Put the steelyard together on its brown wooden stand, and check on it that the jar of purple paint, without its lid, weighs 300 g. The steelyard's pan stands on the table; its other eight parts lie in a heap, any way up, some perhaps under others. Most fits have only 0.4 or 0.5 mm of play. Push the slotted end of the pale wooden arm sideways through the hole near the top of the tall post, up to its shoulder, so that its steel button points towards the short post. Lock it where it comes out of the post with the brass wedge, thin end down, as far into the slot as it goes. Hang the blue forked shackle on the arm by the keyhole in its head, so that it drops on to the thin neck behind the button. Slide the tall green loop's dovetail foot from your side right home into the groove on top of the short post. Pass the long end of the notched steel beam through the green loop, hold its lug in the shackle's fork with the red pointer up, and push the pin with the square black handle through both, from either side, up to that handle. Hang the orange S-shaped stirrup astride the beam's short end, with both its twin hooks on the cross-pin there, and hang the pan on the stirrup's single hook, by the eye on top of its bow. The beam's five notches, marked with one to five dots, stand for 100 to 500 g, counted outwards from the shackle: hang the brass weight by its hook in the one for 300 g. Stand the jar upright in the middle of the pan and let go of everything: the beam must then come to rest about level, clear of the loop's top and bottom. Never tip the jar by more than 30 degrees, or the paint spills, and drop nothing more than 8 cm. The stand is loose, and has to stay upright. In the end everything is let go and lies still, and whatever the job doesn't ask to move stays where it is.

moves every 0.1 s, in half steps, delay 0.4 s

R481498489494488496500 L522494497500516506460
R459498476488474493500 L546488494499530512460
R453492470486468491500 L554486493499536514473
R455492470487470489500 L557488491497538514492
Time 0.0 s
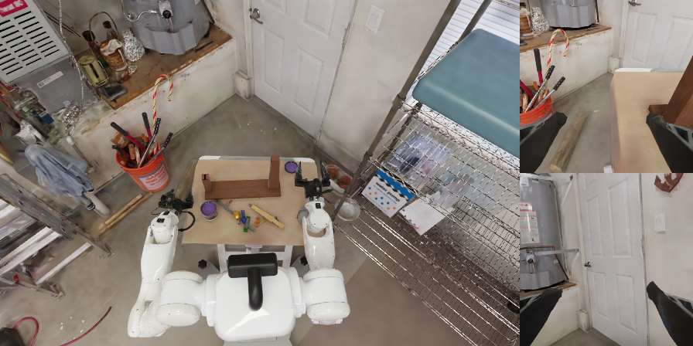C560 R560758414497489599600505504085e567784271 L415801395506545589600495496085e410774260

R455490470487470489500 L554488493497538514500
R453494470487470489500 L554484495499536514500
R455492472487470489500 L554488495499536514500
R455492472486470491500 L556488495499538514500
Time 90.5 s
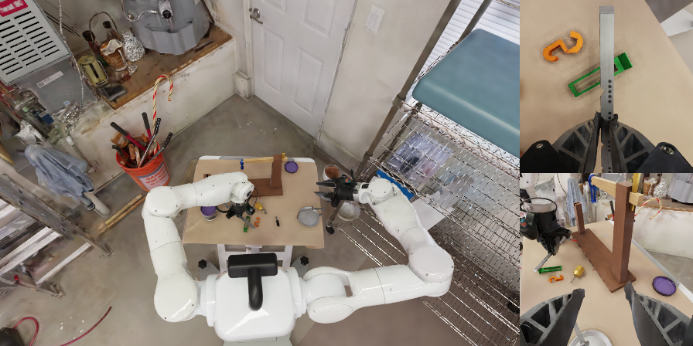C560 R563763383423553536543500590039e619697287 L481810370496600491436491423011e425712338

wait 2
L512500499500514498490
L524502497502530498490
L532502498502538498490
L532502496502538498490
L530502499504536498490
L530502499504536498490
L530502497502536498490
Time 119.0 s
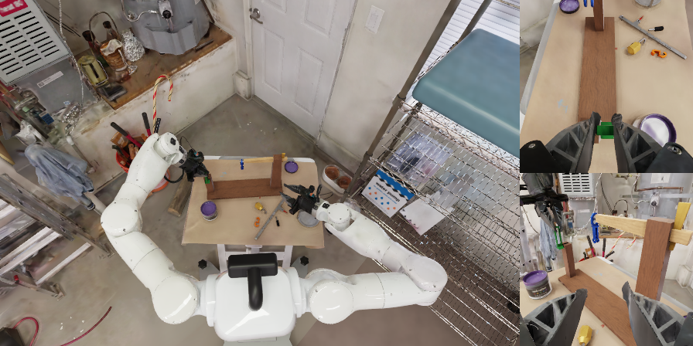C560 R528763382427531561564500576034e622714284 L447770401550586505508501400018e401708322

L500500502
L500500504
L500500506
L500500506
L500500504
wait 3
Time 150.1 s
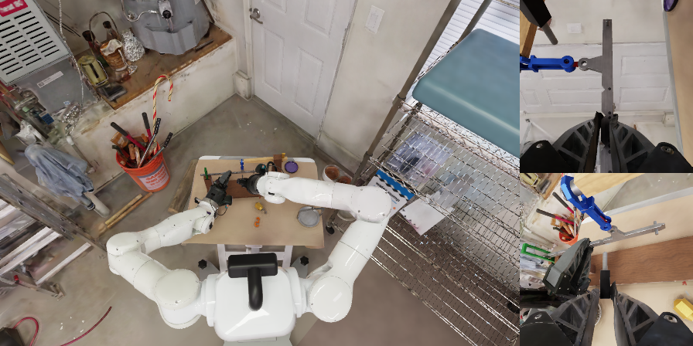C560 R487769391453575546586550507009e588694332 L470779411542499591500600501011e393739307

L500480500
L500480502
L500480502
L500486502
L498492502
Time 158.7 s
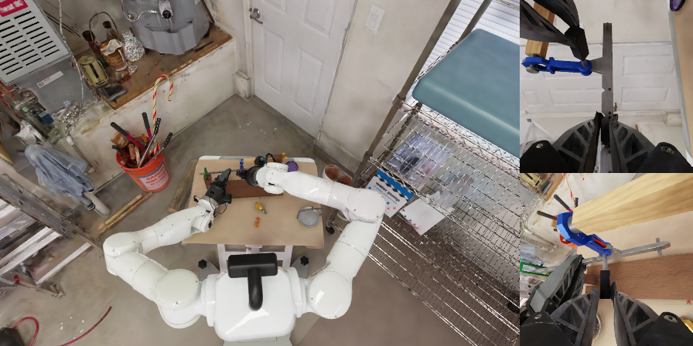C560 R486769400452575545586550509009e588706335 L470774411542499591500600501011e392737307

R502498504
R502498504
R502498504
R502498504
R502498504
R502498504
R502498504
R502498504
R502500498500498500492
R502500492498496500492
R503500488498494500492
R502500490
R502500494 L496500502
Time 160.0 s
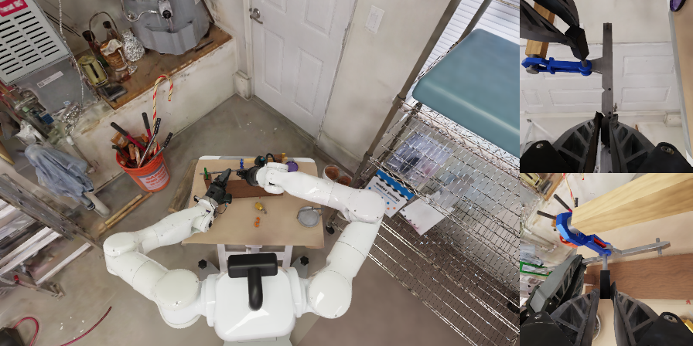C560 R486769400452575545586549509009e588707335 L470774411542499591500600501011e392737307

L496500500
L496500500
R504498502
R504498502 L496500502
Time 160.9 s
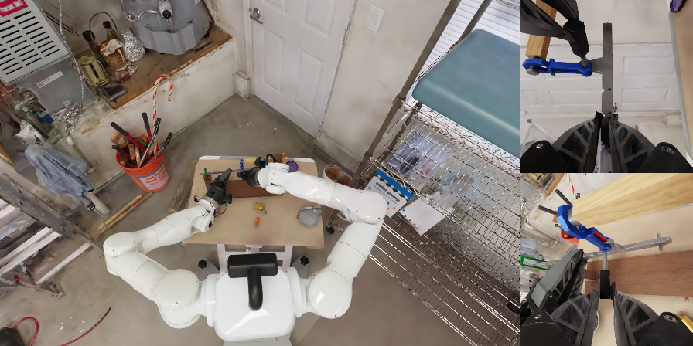C560 R487769399451576543586550512009e589707334 L470774411542499591501600501011e392737307

R500500498
R500498498500498502492
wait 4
R498500502
hold
R498500506
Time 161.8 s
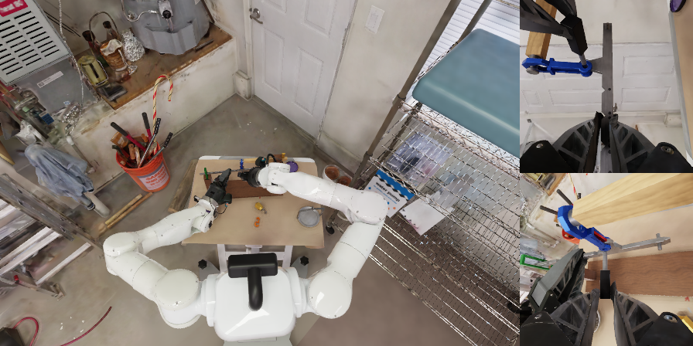C560 R487769398450575543586550512009e590707334 L470774411542499591501600501011e392737307

R498500510
R497500512
R497500512
R500500508
R500500504
hold
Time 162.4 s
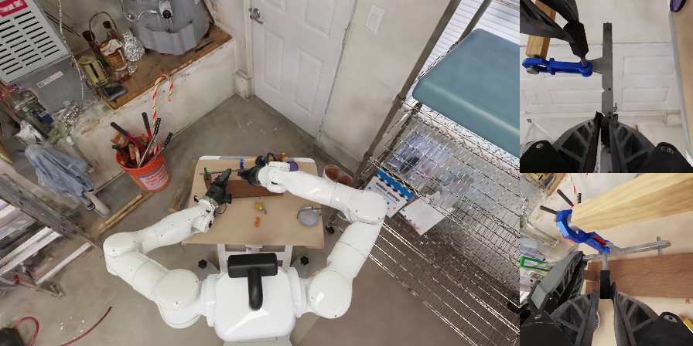C560 R487769400450575543586550512009e589707334 L470774411542499591501600501011e392737307

hold
hold
hold
hold
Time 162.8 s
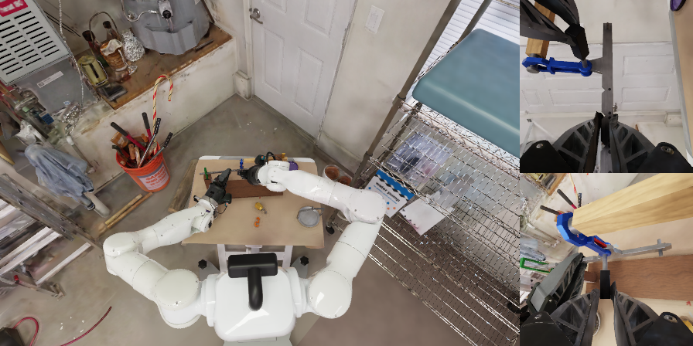C560 R486769400450575542586550513009e588707335 L470774411542499591500600501011e392737307

hold
R502498504
R502496504
R502498504
R504500504
R504500506
R502502506
R502502506
R500500506
R500500504
R500498504
R502498504
R502498504
R502498504
R504500504
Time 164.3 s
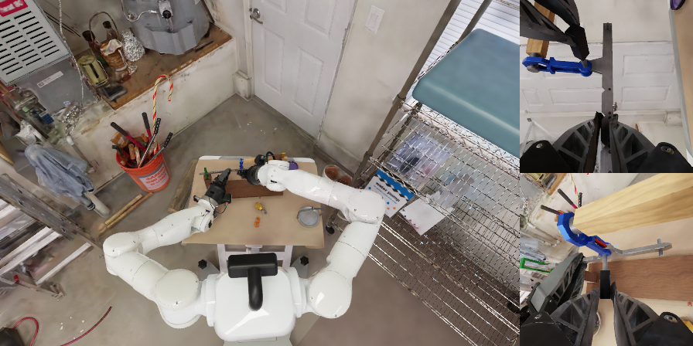C560 R486769401449575542585550513009e588707335 L470774411541499591500600501011e392737307

R504500504
R504498504
R504498504
R504498504
R504500504
R504500504
R504498504
R504498504
R504498504
R504496504
R502496506
R500496506
R500498506
R500500506
R502502506
R502504506
R504502506
R508500506
R508498506
R508496506
R506498506
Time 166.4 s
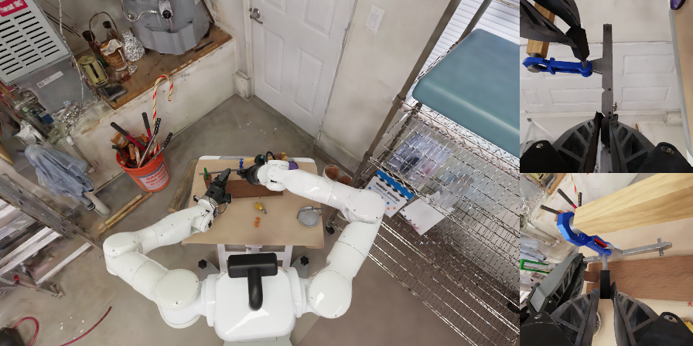C560 R486769401449575542585550513009e588707335 L470774411541499591500600501011e392737307

R502498506
R502498506
R504498506
R504498506
R504498506
R504498506
R504498506
R504498506
R504498506
R502498500
R502498494500500498492
R503500488
R501500488
R498500492
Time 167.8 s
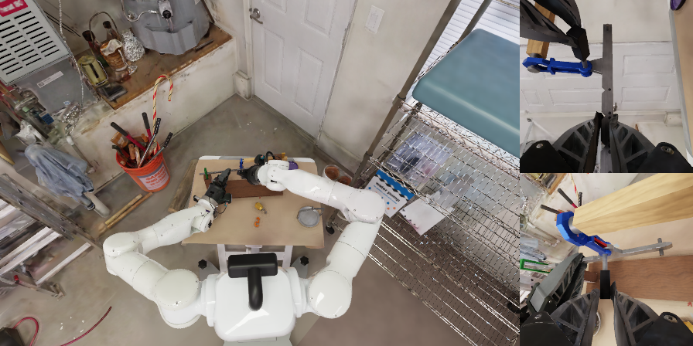C560 R486769401449575542585550513009e588707335 L470774411541499591500600501011e392737307

hold
hold
hold
R504498496
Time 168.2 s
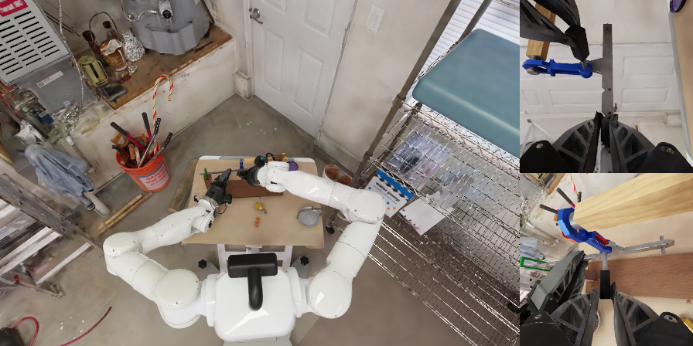C560 R486769399450576542586550513009e588707335 L470774411542499591501600501011e392737307

R504498492
R504498494
hold
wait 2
R502500502
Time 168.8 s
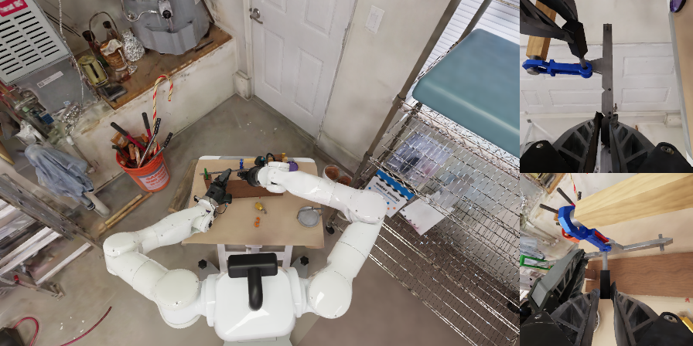C560 R487769399450576542586550513009e589707334 L470774411542499591501600501011e392737307

hold
R500500508
R499500512
R497500512
R497500512
R500500510
R502498508
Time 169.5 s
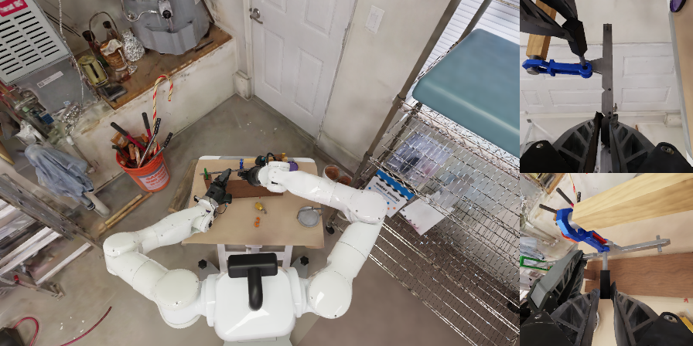C560 R487769399450576542586549513009e589707334 L470774411542499591500600501011e392737307

R504500506
R504500506
R504500508
R502500504
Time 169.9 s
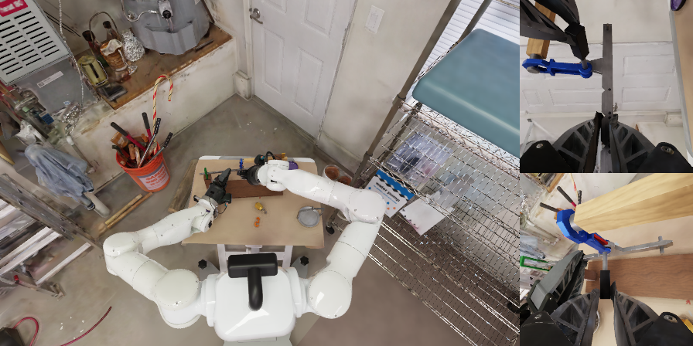C560 R486769400450576541586550513009e588707335 L470774411542499591500600501011e392737307

hold
hold
hold
R502498504
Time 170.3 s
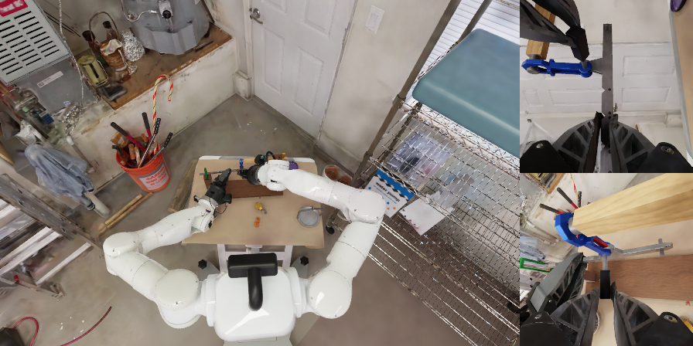C560 R486769400450576541586550513009e588707335 L470774411542499591501600501011e392737307

R504496504
R504498504
R506500504
R504502504
R502504506
R500502506
R500502504
R500500504
R498498504
R500496504
R502494504
R504498504
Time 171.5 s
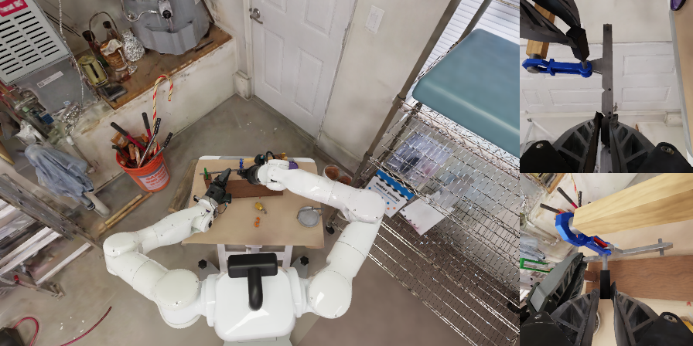C560 R486769401450576541586550513009e588707335 L470774411541499591500600501011e392737307

R504500504
R504500504
R504498504e504510498
R504498504e504510498
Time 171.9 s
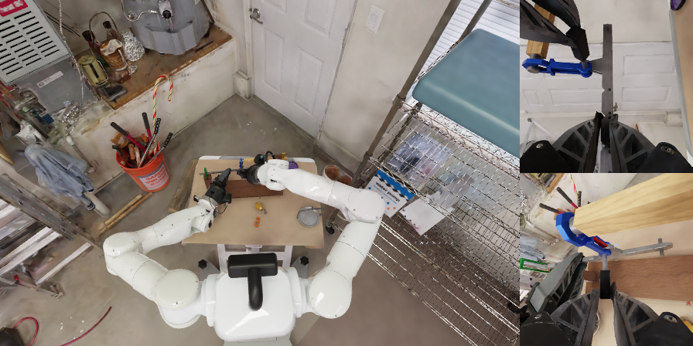C560 R486769401450576541586550513009e588707335 L470774411541499591500600501011e392737307

R504498504
R504500504
R504498504
R504498504
R504498504
R504496504
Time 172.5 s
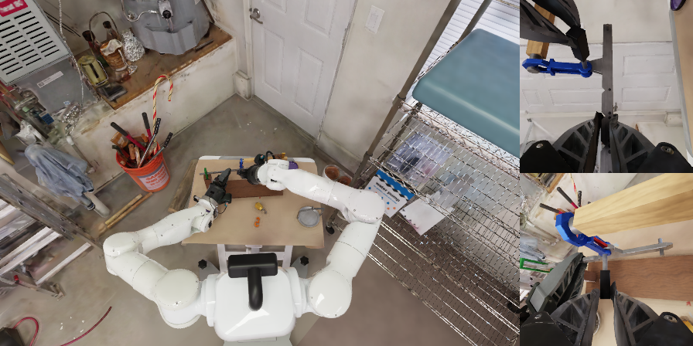C560 R486769401450576541586550513009e588708335 L470774411541499591500600501011e392737307

R504494504
R502496504
R500496506
R500498506
R498500506
R500502506
R502502506
R504502506
R506502506
R508498506
R508496506
R506498506
R504498506
R504498506
R504498506
R504498506
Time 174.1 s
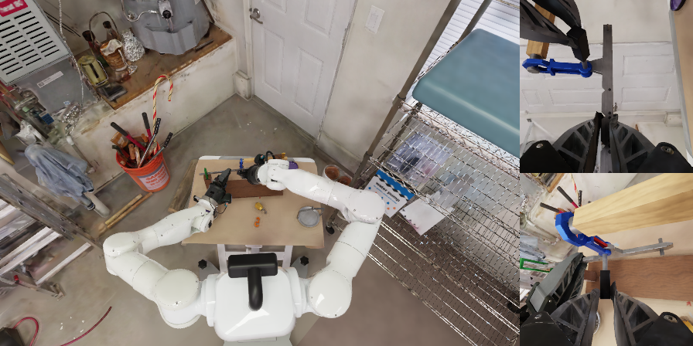C560 R486769401449576541586550513009e588709335 L470774411542499591500600501011e392737307

R504498506
R504498506
R504498506
R504498506
R504498506
R504498500
R502498496
R502500490
R501500488
R499500488
R496500492
R498500494
R498500494
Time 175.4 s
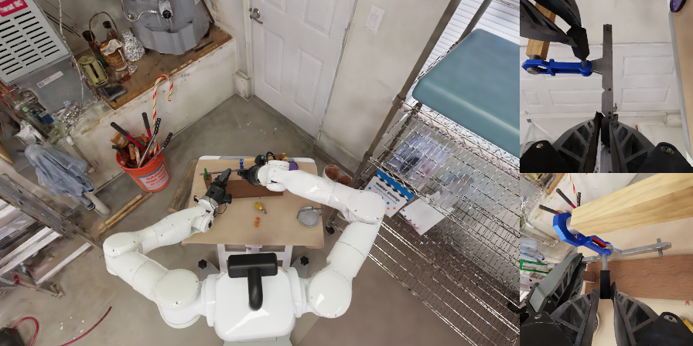C560 R487769400450576542586550512009e589709335 L470774411542499591501600501011e392737307

R496500494
R496500494
R498500496
hold
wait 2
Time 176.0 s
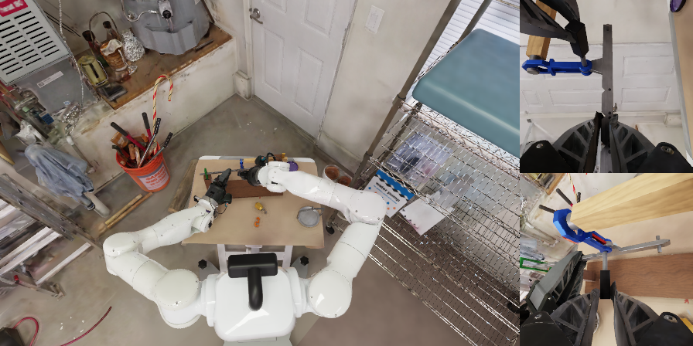C560 R487769400450576542586550512009e589708334 L470774411542499591501600501011e392737307

hold
R500498498
R500498498498498502492
hold
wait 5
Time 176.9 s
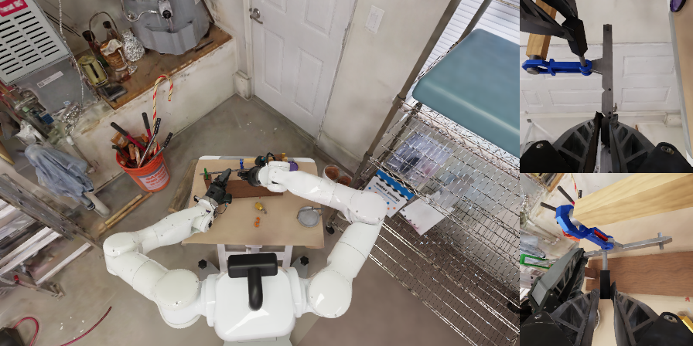C560 R487769399449576541586550513009e589708334 L470774411542499591501600501011e392737307

R502500498
R502500498500502498492
hold
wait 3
R498500502
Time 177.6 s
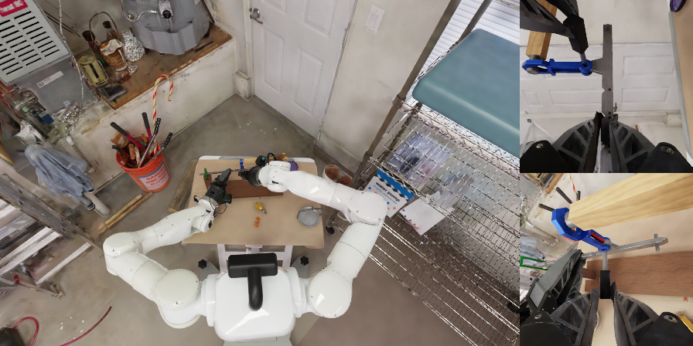C560 R487769399450576541586550512009e590708334 L470774411542499591501600501011e392737307

R498500504
R500500508
R499500512
R499502512
R499500512
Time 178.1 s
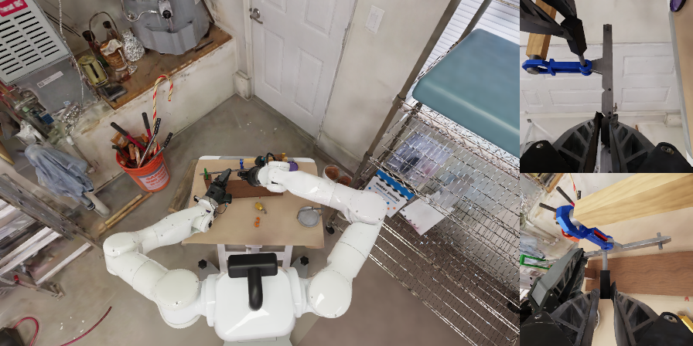C560 R487769399450576541586550513009e589708334 L470774411542499591501600501011e392737307

R503500512
R504500510
R506500510
R506498510
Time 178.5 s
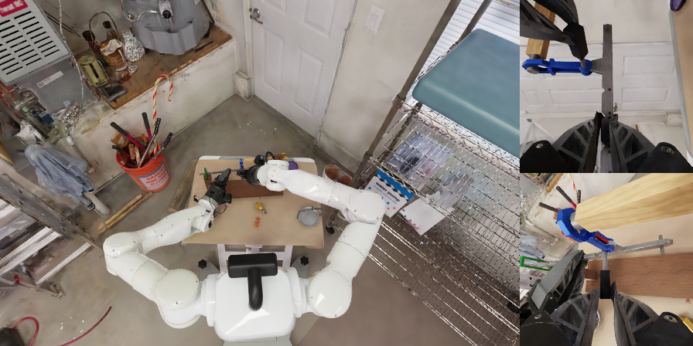C560 R486769400450576541586549513009e588708335 L470774411542499591500600501011e392737307

R506498508
R506498508
R506498508
R506498508
R506498510
R508498510
R510496508
R510498508
R508502510
R506502510
R504502510
R502500510
R502498510
R502494510
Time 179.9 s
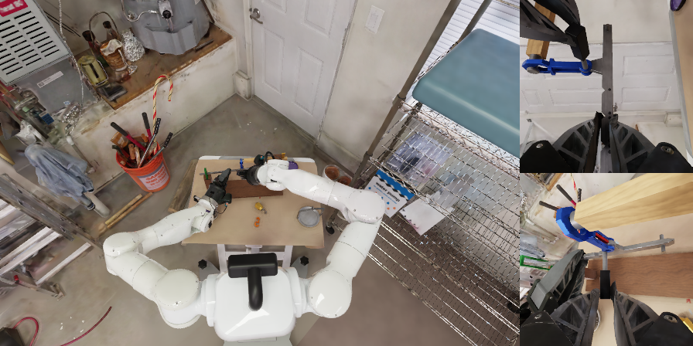C560 R486770400450577540586550513009e588708335 L470774411542499591500600501011e392737307

R504492510
R506490510
R508490510
R508492510
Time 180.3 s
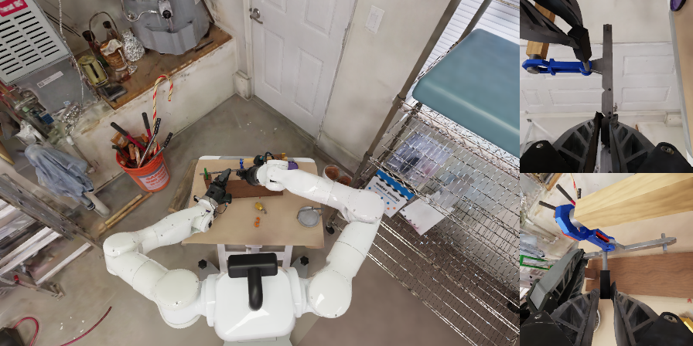C560 R485770400450577540586549513009e588708335 L470774411542499591500600501011e392737307

R507496512
R505496512
R506496510
R508496510
R507496512
R505496512
R506496510
R508496510
R508496510
R508494510
R512492511
R508492510
R504492510
R500494508
R498494508
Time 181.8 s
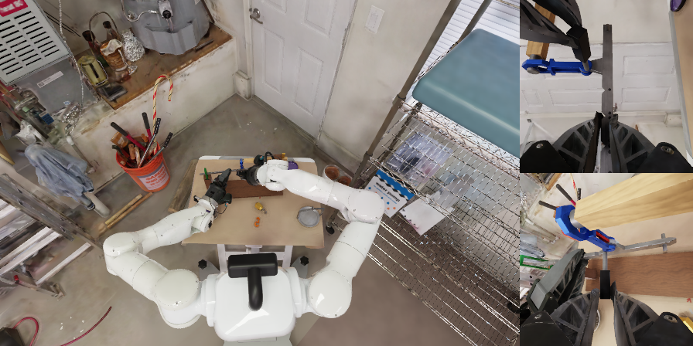C560 R486770400450577540586550513009e588708335 L470774411542499591501600501011e392737307

R498498508
R500500508
R504500508
R506502508
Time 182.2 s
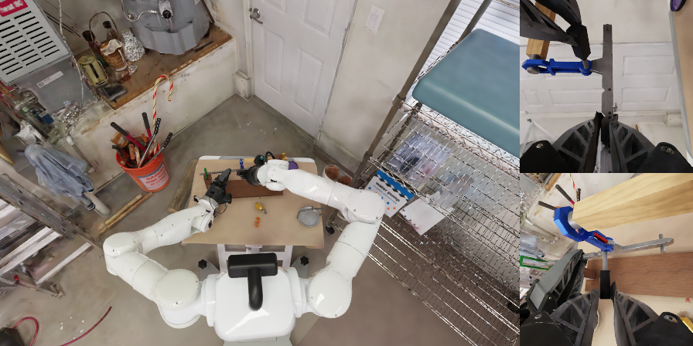C560 R486770400450577540586549513009e588708335 L470774411542499591500600501011e392737307

R510500508
R512496509
R508496508
R504494508
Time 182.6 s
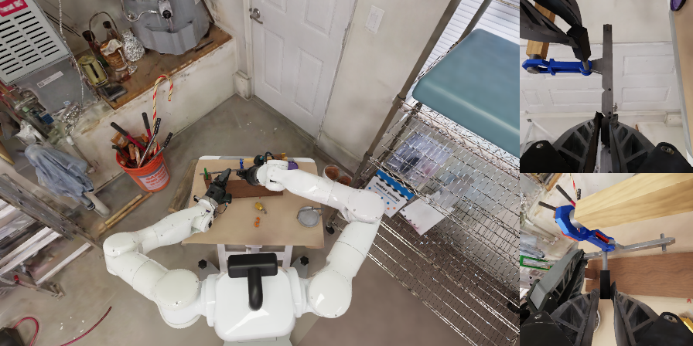C560 R486770400450577540586549513009e588708335 L470774411542499591500600501011e392737307

R502494508
R502494508
R502496508
R502496508
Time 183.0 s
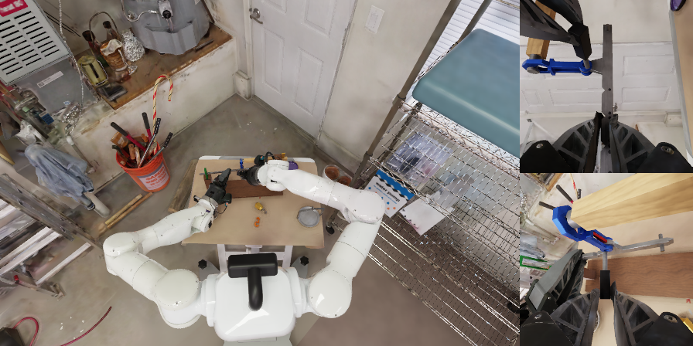C560 R486770400450576540586550513009e588709335 L470774411542499591500600501011e392737307

R504496508
R504496508
R502496508
R502496508
R504496500
R504496494
R504496492
R503498488
R503500484
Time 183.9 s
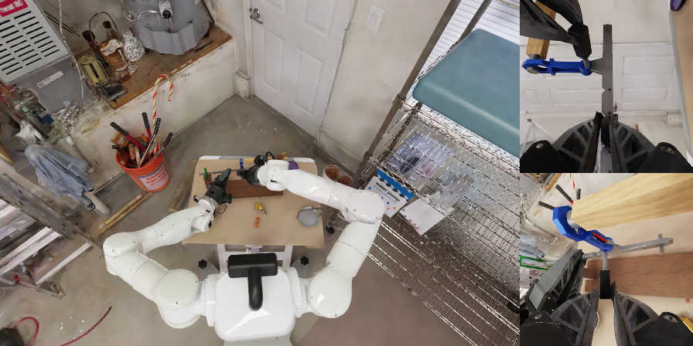C560 R486770400450577541586549513009e588708335 L470774411542499591500600501011e392737307

R503500484
R502502490
R502502496
hold
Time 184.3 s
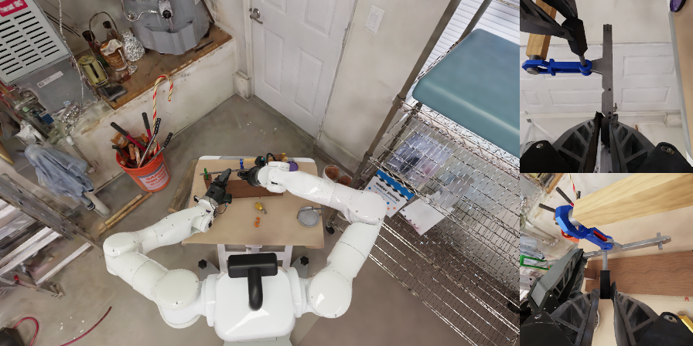C560 R487769398450576542586550512009e589708334 L470774411542499591501600501011e392737307

hold
hold
R498502496500502500492 L498500500500504502490
R498500496500506500492 L498500502500506502490
